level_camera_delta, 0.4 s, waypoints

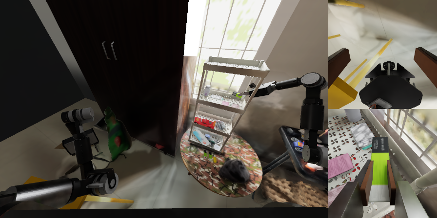R 532 395 642, -43 64 63, 82 0 57, 15. L -471 631 341, -1 99 -10, 74 8 66, 74. Base. Camera 967, -1 63 78, 100 2 0

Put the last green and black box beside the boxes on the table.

R571510425500500500491 B500500499
